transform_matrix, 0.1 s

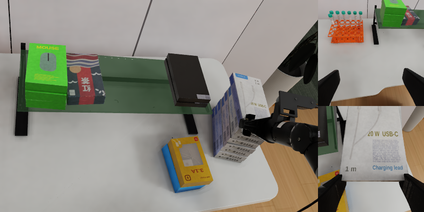R 255 -387 214, 61 -17 -78, -27 -96 0, 82. L 101 294 267, 84 -13 -53, -12 -99 6, 100. Camera -110 200 859, 52 -38 -76, -25 -92 29
right matrix: 0.745 -0.273 0.608 0.255 -0.214 -0.962 -0.169 -0.387 0.631 -0.004 -0.776 0.214; gripper: 0.082
left matrix: 0.534 -0.116 0.837 0.101 -0.011 -0.991 -0.130 0.294 0.845 0.060 -0.531 0.267; gripper: 0.100

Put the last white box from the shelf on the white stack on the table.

right matrix: 0.709 -0.327 0.625 0.254 -0.250 -0.945 -0.211 -0.403 0.660 -0.007 -0.752 0.198; gripper: 0.070
left matrix: 0.534 -0.117 0.837 0.101 -0.010 -0.991 -0.132 0.294 0.845 0.062 -0.531 0.267
